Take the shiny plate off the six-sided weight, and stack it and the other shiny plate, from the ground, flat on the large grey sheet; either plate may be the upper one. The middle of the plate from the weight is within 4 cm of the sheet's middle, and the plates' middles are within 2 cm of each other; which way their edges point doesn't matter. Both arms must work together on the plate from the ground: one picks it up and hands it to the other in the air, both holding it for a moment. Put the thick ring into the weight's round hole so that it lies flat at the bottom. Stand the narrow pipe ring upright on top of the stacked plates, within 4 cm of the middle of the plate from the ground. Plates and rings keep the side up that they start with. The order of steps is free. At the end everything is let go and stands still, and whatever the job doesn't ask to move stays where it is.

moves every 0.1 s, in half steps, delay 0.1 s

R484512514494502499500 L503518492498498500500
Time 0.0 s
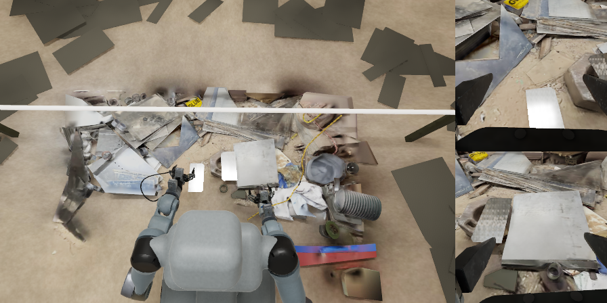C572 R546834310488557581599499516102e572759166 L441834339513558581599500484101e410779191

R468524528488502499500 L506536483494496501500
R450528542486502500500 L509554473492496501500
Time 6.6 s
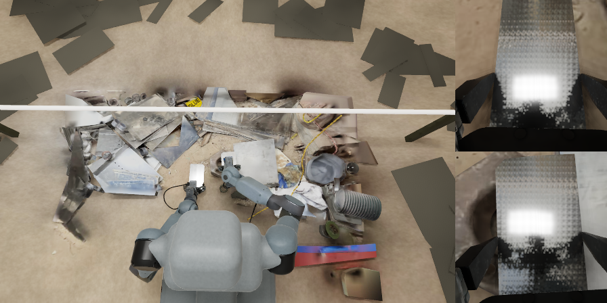C572 R505876350498591541600500506097e577781267 L448891325501577563600500497097e412787207

R519456508500482502490 L498408518
R531464512502482500490e559452528 L498408516
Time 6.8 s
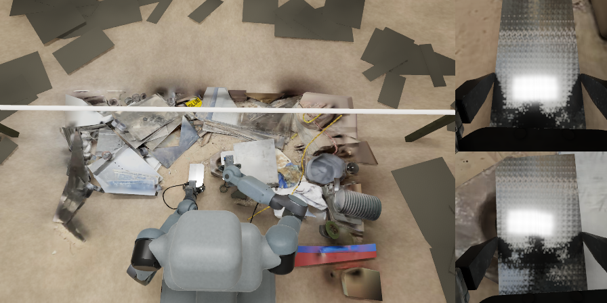C572 R507871350494591540599501512097e582778268 L449882325501578563600500497097e410785204

R517474508502488500490e542456534 L498436514
R525488509502478498490 L514444518504514500490
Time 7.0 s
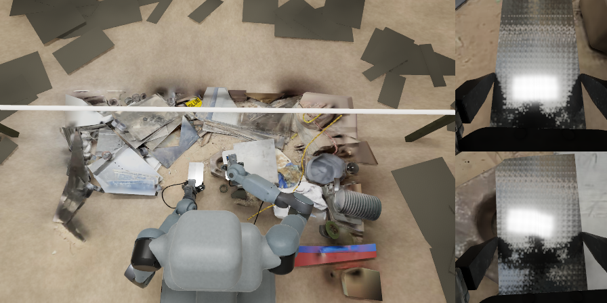C572 R509869350493591540599501516097e586775270 L449877325502577563600500497097e409784203

R537500507500468498490 L528442516502528500490e436480526
R561504510500464496490 L540450521504536500490e426478545
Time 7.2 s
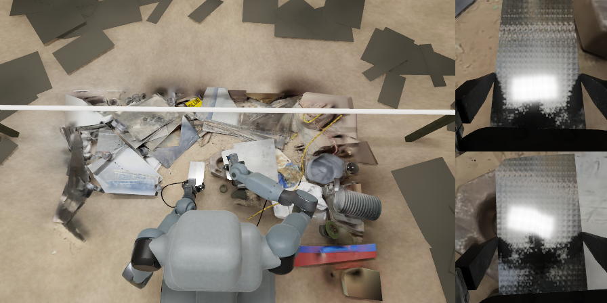C572 R513868351488591539596501528097e592770272 L451872325507578562599500488097e404782205

R557502511500464498490e557426531 L547468524506540501490
R557502511500464498490e550422537 L550484518504542500490
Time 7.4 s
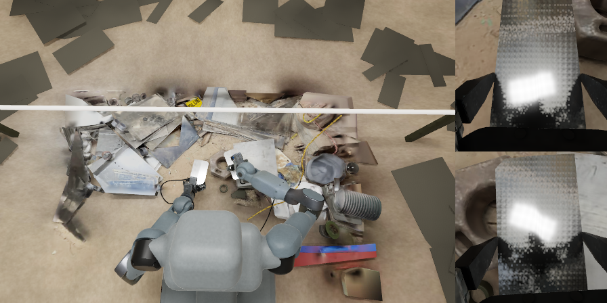C572 R516869351484591537593501538097e596765273 L455870326514577562598500478097e398781208

R561502516502464496490 L544488518502540500490
R561504514502466496490 L542488519502540500490
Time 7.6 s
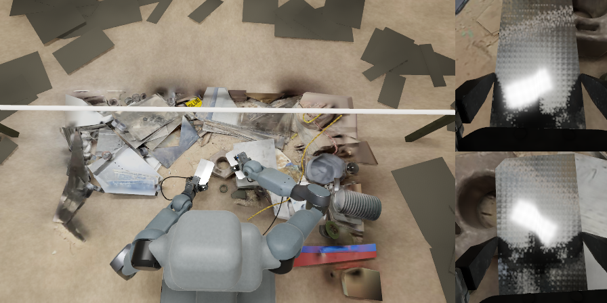C572 R523869352478591534585501553097e602757277 L461869327526577558592499460097e392779215

R559506511500466496490 L542488519504540500490
R559504511500464498490e521442527 L542488519504540500490
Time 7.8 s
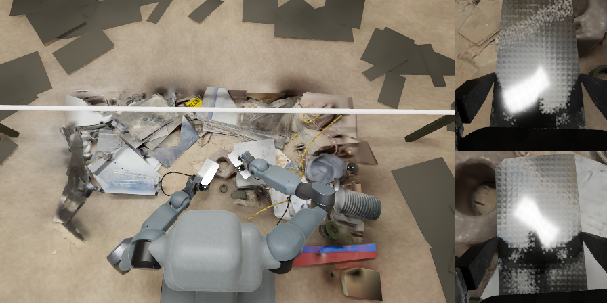C572 R526870352475591532579500561097e604753278 L465869328532577555587499450097e390778219

R561502516500464498490e514442530 L542488519504538500490e466482578
R565504514500464496490 L542488521504538500490e472482581
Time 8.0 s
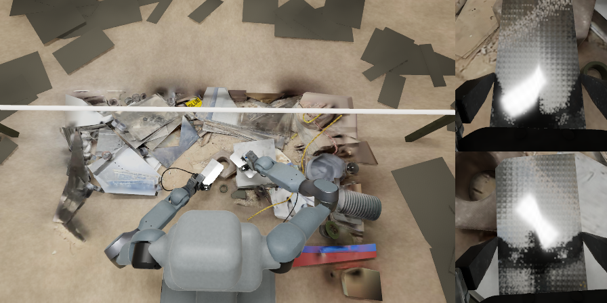C572 R531870353471591528571501571097e606748280 L470868328540577550579499439097e386777226

R563504514500466496490 L544488520504540500490
R561506514500466496490 L544488520504540500490
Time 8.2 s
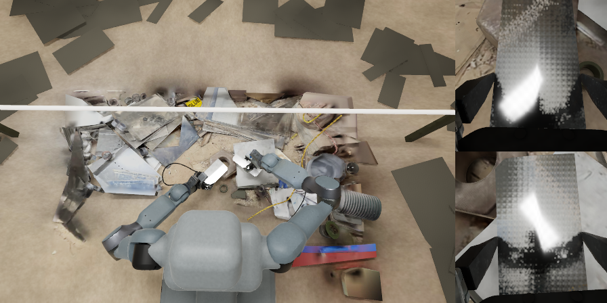C572 R536871353468592524560500580097e607744282 L474868329546577544570499428097e384775233

R561504516500466498490 L542488521504540500490
R551522514502472498490 L536490521504534500490
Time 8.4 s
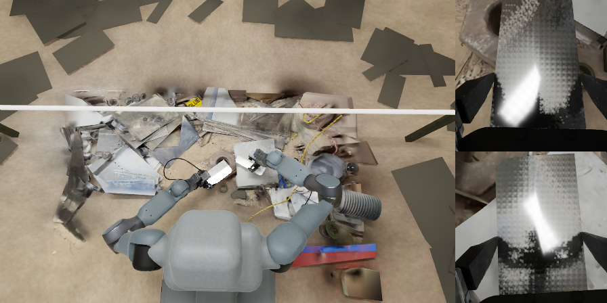C572 R542871354466592519550500587097e607741284 L479867329552577536558499419097e383775240

R539536513502482498490 L528492520504526500490
R526540503500486498490 L524492515504522500490
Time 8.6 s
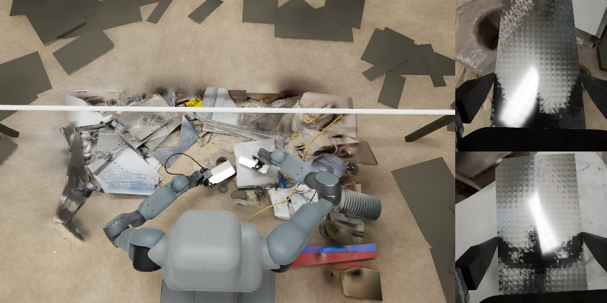C572 R547874356464592517540499592097e605741286 L483867331557577529547499412097e384774247

R522532499498490498490 L520490515504516500490
R514528500 L516490514502512498490
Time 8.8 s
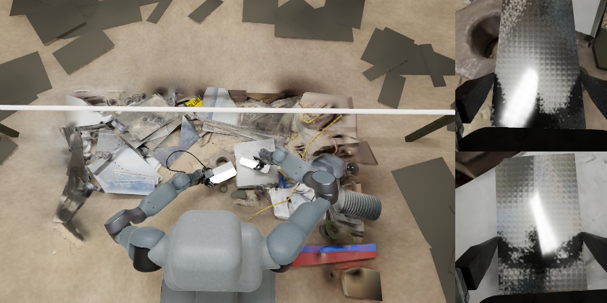C572 R548877356464592515537499593097e604742287 L484867331558577527543499410097e384774249

R506524501 L515492510502510498490
R500522498 L511494511504508500490
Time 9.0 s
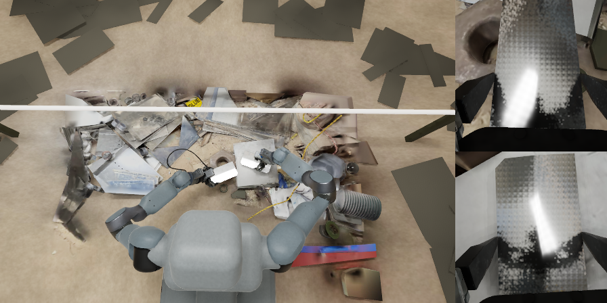C572 R549880356464592514536499593097e602744288 L486867331559577524538499408097e385774252

R500518496 L511492509504506499490
R500518498 L511490509502506498490
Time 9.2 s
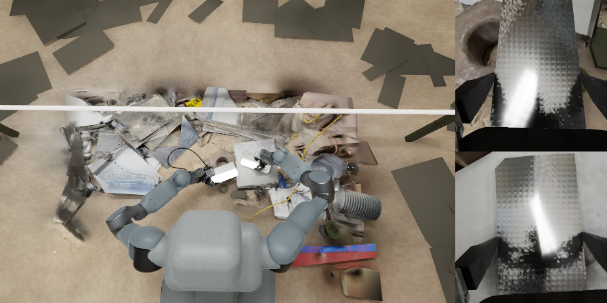C572 R549881356464592514536500593097e601745288 L486867332559577523537500407097e385774253

R500518498 L509492509502506500490
R500516498 L511492511502506500490
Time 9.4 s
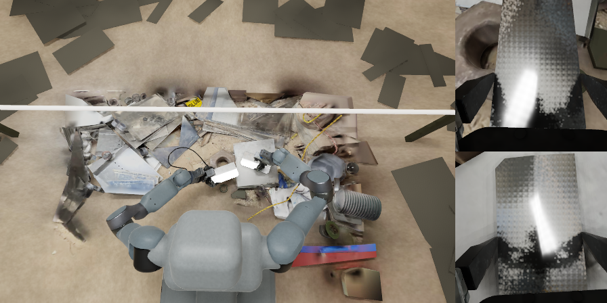C572 R550882356464592514536499593097e600746288 L487867332560577522535499406097e386774254

R500510498 L509492509
R498506498 L505492509
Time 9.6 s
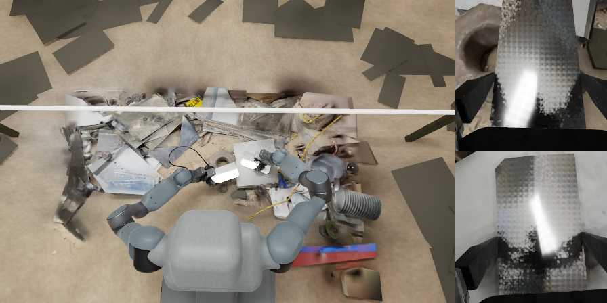C572 R550884356464592514536499593097e599747288 L488867332560577521533499406097e386774255

R498502498 L503494506
R499502496 L501494506
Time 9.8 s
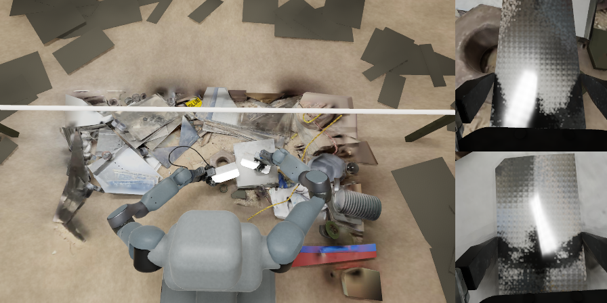C572 R550884356464592514536499593097e599747288 L488867332560577521533499406097e386774255

R499502496 L503494506
R498502498 L503494506
R498502498 L503494506
L501494504
L501496504
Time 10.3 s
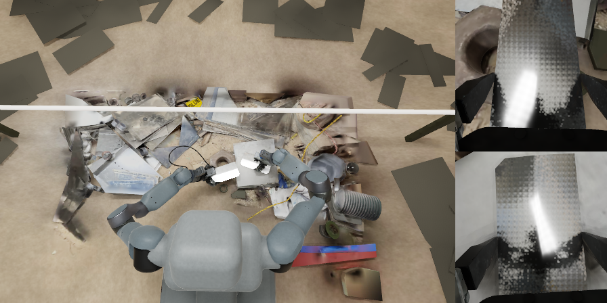C572 R550884356464592514536499593097e599747288 L488866332560577521533500406097e386774255

hold
hold
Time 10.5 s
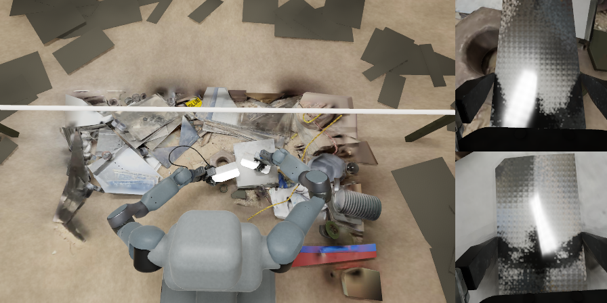C572 R550884356464592515536499593097e599747288 L488866333560577521533500406097e386774255

hold
hold
R498502498500498500514
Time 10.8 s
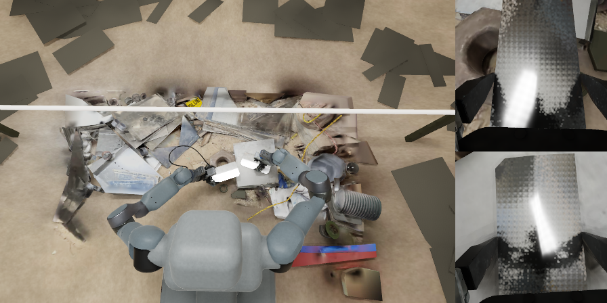C572 R550884356464592515536499593097e599747288 L488866333560577521533500406097e386774255

R498502498500498500505
R500502498500498500505
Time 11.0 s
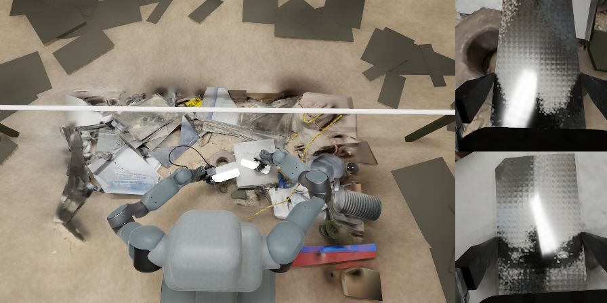C572 R549884356464592514536500593099e599747288 L488866333560577521533500406097e386774255

hold
hold
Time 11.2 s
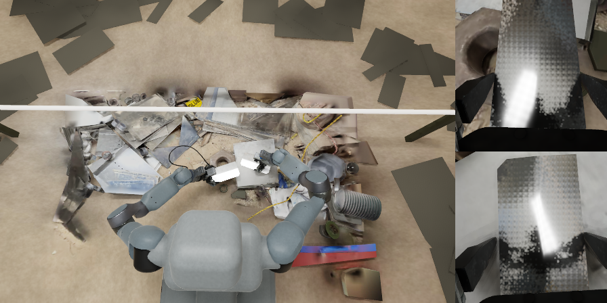C572 R549884356464592514536500593101e599747288 L488866333560577521533500406097e386774255

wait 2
R502472500
R500446500
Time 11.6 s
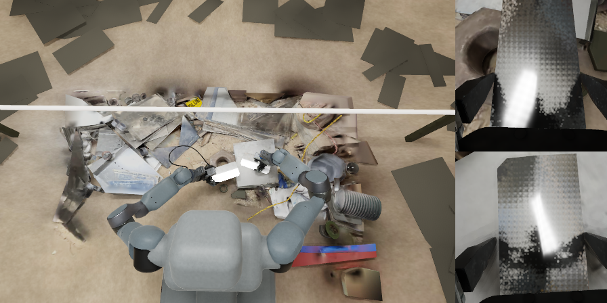C572 R550883355464592514535500594101e601745288 L488866333560577521533500406097e386774255

R482416500501492506500
R463402493500482512500
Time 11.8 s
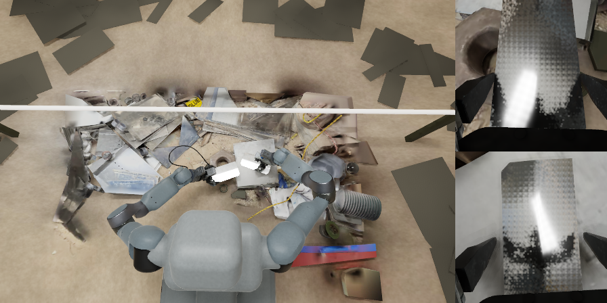C572 R550878355464592513535500594101e603743287 L488866333560577521533500406097e386774255

R449424486502472516500
R442452483502468518500
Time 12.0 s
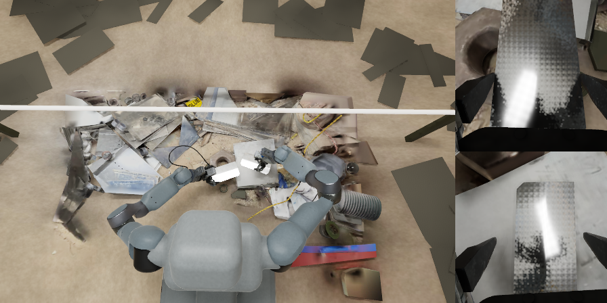C572 R544867353457590510524501597101e606738287 L488866333560577521533500406097e386774255

R440474476500466518500e489510507
R442474481500466518500e485516508
